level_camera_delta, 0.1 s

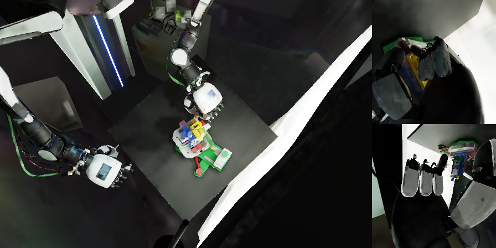R -223 1118 188, 52 61 60, -76 1 65, 55, tips 35 114 71, 39 35 78, 22 74 5, 36 74 -9, 47 74 -25. L 45 1186 376, -41 70 -59, 86 7 -51, 14, tips 43 -92 73, 42 -49 75, 28 -73 16, 41 -70 3, 56 -67 -11. Camera 1244, 0 96 27, 100 0 0

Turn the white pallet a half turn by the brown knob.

R500500500500500500505t500499500i500501500 L521500492501498505486t500500500i500501500
